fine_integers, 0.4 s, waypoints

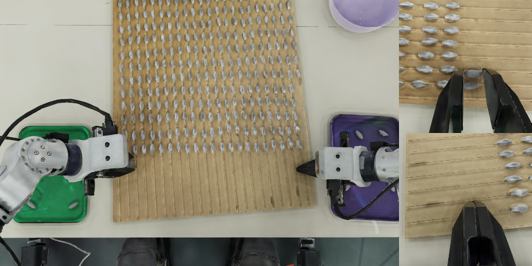R 244 -180 17, 3 72 -69, 100 -1 3, 0. L 247 127 31, 6 -65 -76, -99 -11 1, 17. Camera 146 12 721, 22 -1 -98, 2 -100 1
24384,-18010,1669,-17545,-17571,-7817,0,24675,12695,3080,19127,-17150,7073,1732

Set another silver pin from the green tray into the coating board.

23805,-18172,786,-17768,-17405,-7379,0,24428,12668,2842,18966,-17292,7008,404
